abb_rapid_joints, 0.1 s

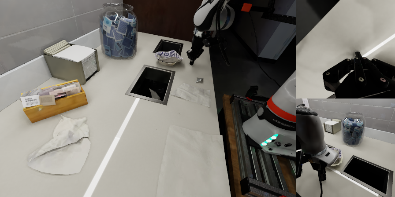R joints -32 11 -12 -139 5 150 -13, 352 -349 13, 0 0 -100, 58 81 0, 3. Camera 368 510 402, 19 -73 -66, -94 -34 10
MoveAbsJ [-31.6,10.5,-12.3,-138.5,5.5,149.6,-13.4], vmax, fine, tool0;
g_MoveTo 3.1;

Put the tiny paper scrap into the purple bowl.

MoveAbsJ [-30.4,4.6,-12.6,-136.2,2.3,141.5,-10.0], vmax, fine, tool0;
g_MoveTo 0.0;
